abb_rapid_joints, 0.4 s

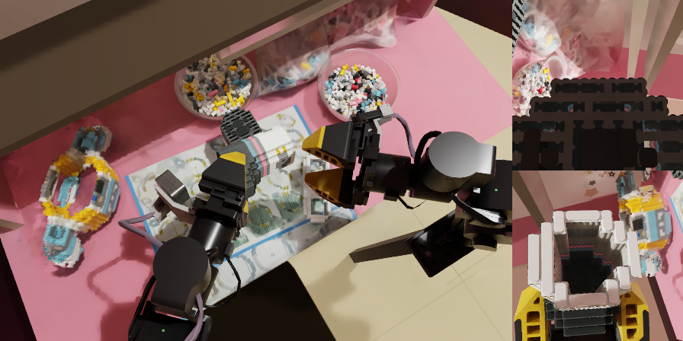R joints 46 49 21 17 -2 99, 224 -70 209, 66 73 -19, -26 -2 -97, 94. L joints -44 68 29 28 6 -94, 266 32 211, 63 -75 -19, 18 -9 98, 62. Camera 123 84 728, 25 -14 -96, -50 -87 0
T_ROB_R: MoveAbsJ [45.5,49.4,21.0,17.4,-1.7,99.4], vmax, fine, tool0;
T_ROB_R: g_MoveTo 94.0;
T_ROB_L: MoveAbsJ [-43.7,67.8,29.3,27.5,6.5,-93.8], vmax, fine, tool0;
T_ROB_L: g_MoveTo 62.3;

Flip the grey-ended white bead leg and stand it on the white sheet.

T_ROB_R: MoveAbsJ [46.2,64.1,24.1,28.9,0.3,100.5], vmax, fine, tool0;
T_ROB_L: MoveAbsJ [-46.8,68.6,26.9,29.9,-0.4,-101.2], vmax, fine, tool0;
T_ROB_L: g_MoveTo 44.9;
